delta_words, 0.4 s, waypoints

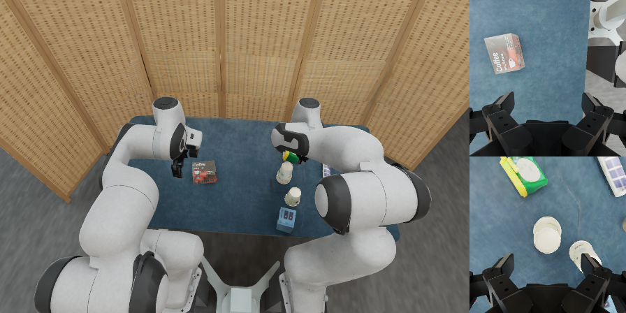R 259 956 647, 0 100 0, 75 0 -66, 85. L -190 853 530, -1 100 -2, -9 -2 -100, 85. Camera 1152, 1 83 56, 100 -1 0

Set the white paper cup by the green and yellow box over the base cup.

done
